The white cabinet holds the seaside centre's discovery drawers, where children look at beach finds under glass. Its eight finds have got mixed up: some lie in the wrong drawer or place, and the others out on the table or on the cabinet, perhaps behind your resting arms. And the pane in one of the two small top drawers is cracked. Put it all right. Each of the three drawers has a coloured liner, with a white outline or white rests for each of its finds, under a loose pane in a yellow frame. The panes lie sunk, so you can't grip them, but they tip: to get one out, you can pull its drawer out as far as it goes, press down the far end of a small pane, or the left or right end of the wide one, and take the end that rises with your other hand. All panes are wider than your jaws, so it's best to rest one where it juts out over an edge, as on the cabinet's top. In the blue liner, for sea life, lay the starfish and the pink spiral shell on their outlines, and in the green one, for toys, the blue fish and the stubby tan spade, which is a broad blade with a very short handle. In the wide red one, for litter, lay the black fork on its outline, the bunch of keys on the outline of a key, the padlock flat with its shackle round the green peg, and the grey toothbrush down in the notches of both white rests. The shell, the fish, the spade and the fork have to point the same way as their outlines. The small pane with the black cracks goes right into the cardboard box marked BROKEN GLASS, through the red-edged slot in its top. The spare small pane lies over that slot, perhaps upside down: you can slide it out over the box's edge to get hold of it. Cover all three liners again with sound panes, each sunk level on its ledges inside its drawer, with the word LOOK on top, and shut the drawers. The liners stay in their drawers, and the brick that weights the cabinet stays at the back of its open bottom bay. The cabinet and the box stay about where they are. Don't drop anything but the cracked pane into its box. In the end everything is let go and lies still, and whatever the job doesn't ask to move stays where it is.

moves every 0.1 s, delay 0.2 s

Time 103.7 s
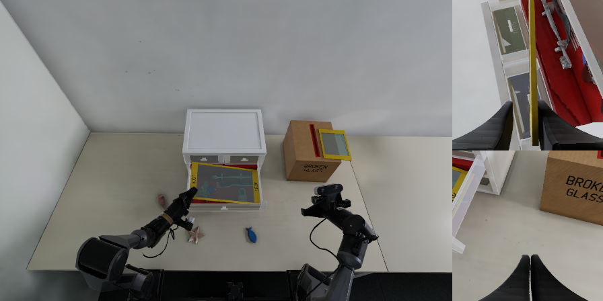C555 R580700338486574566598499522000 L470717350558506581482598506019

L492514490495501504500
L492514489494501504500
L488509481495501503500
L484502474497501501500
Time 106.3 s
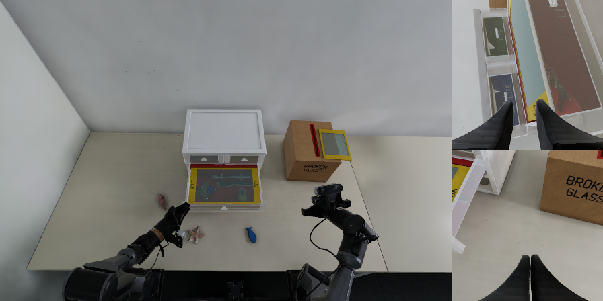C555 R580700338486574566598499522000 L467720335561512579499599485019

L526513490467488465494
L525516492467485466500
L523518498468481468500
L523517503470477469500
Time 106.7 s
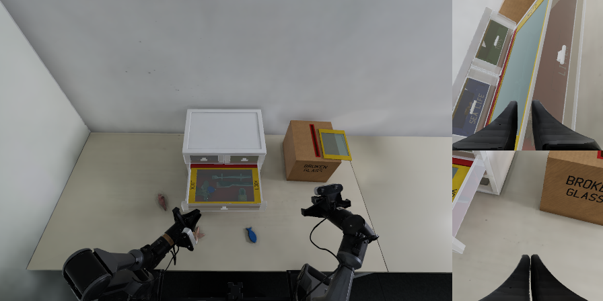C555 R580700338486574566598499522000 L478724329558519579538580453010

L523517509473472470500
L522518512475469471500
L520517513479467471495
L518516512482465471495
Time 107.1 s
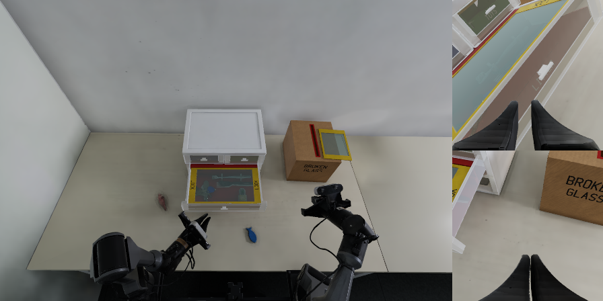C555 R580700338486574566598499522000 L486730330543530585573544448010

L514514512486468475494
L511511514489471478500
L505507521494482486500
L502504526497490493500
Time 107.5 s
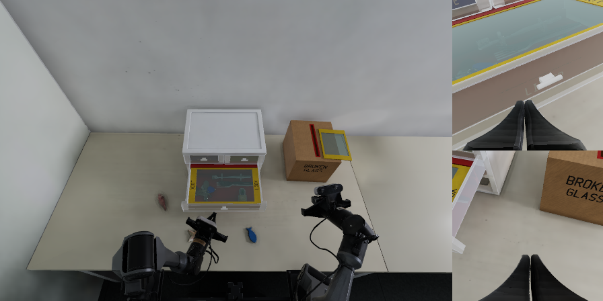C555 R580700338486574566598499522000 L492734335519537591596511475000

L500503534499496498500
L502502538
L503501544
L503500548
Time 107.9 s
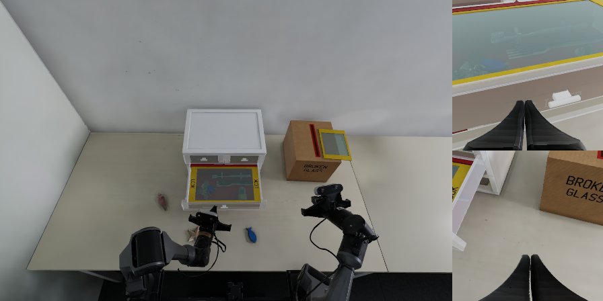C555 R580700338486574566598499522000 L492735345513539591599503484000

L502500550
L502500551
L502500552
L502500552
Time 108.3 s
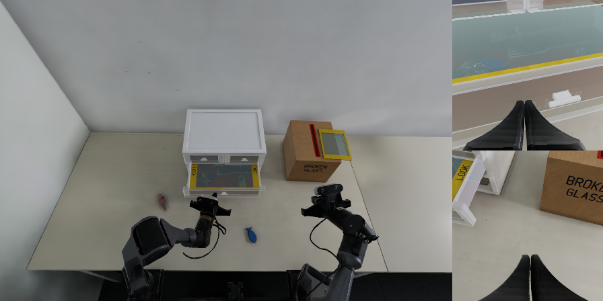C555 R580700338486574566598499522000 L492735360513539591599502484000

L501500552502501502500
L501500551
L501500544
L502500536
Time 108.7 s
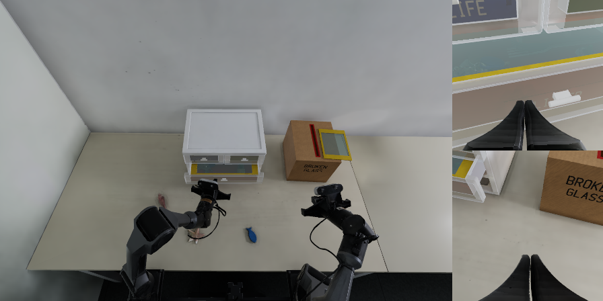C555 R580700338486574566598499522000 L491735377513539591599502485000

L502500526
L502500519
L502500512
L502500507
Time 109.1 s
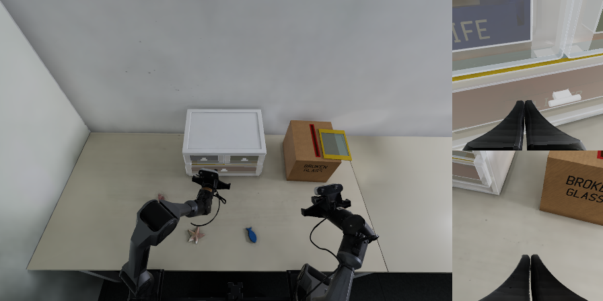C555 R580700338486574566598499522000 L491735386513539591599502484000

L502500505
L502500504
L502500504
L502500504
L501499503
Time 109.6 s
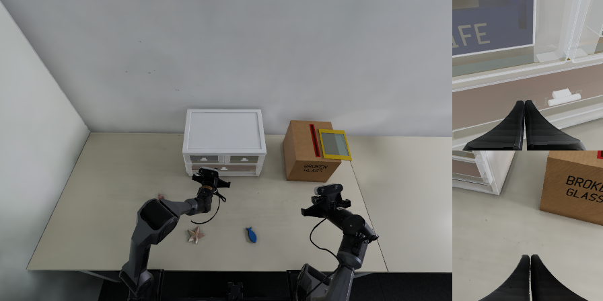C555 R580700338486574566598499522000 L492735387514539591599503484000

L501499502
hold
hold
hold
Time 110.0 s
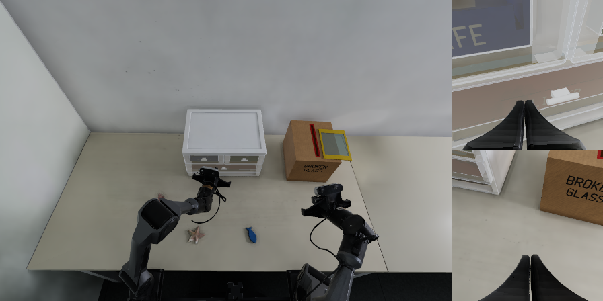C555 R580700338486574566598499522000 L492736387514539591599504483000

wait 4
L502499490500501499500
L504499479
L499494476493505490514
L493488475486508482509
L487478480475508479518
L487476484471508482512
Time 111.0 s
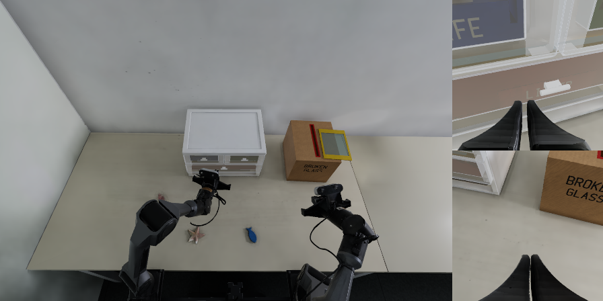C555 R580700338486574566598499522000 L492733383521542588598495479010

L486483486475505490507
L482478486476497505519
L477470486475491518519
L474469488484482524518
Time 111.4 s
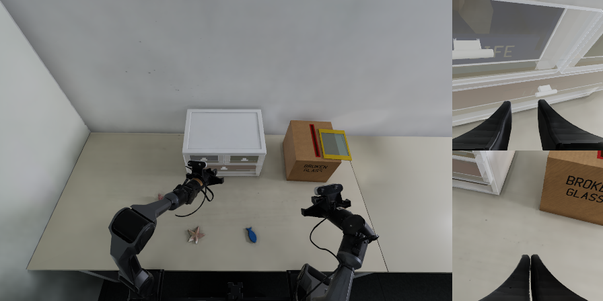C555 R580700338486574566598499522000 L488725381533561572594475478031

L474473489494478527510
L482484489501481520507
L486490493504486515500
L492498494503492508500
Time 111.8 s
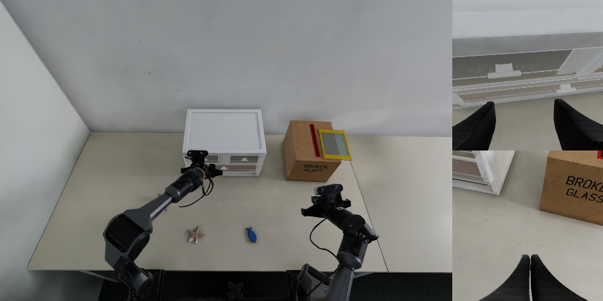C555 R580700338486574566598499522000 L481714380501573568600499499050

L496502495501496504500
L499503495
L499504494
L499505494
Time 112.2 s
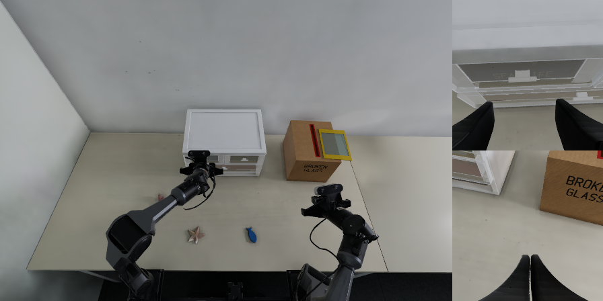C555 R580700338486574566598499522000 L479713380493570571600505505051

L499505494
L499504495
L499504496
L499503497
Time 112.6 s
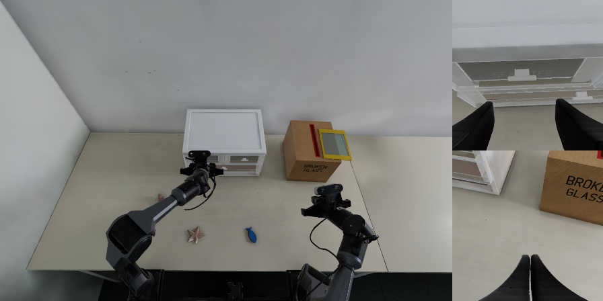C555 R580700338486574566598499522000 L480713379492571570600506506051

L499502498
hold
hold
hold
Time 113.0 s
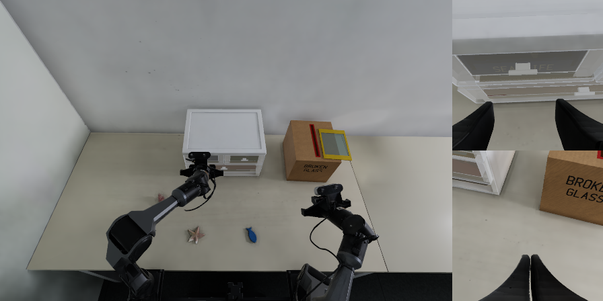C555 R580700338486574566598499522000 L479714378491571569600507506051

hold
L498501508
L497504516500499500500
L499506522
L500507527
L501505523
L501503519
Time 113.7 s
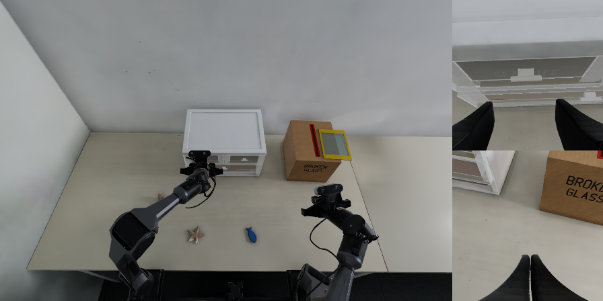C555 R580700338486574566598499522000 L479716383489571569599508507051

L502501513
L502500508
L502499506
L501499505
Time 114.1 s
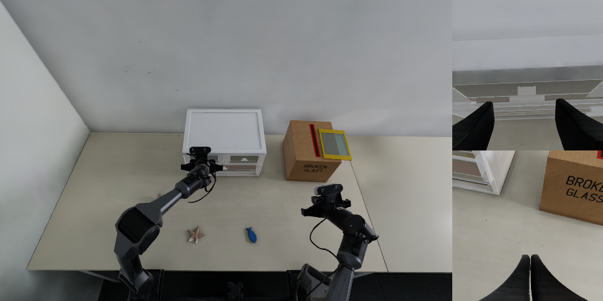C555 R580700338486574566598499522000 L479718387489572569599508506051

L501499505501500498465
L501499504501500498465
L501499503500500498479
L499499503500500499489
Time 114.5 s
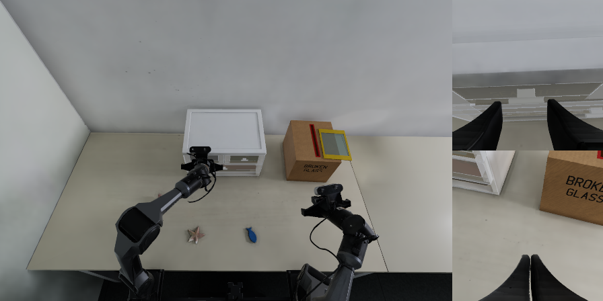C555 R580700338486574566598499522000 L479718387491571569600508506028

L500499503500500499489
L500499502501500499489
L499499502
L500499502
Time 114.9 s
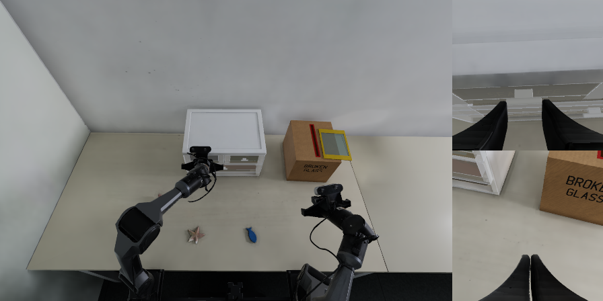C555 R580700338486574566598499522000 L479718387491572569600507506028

L502500489
L504500476
L504501455
L502501438
L502501429498500501490
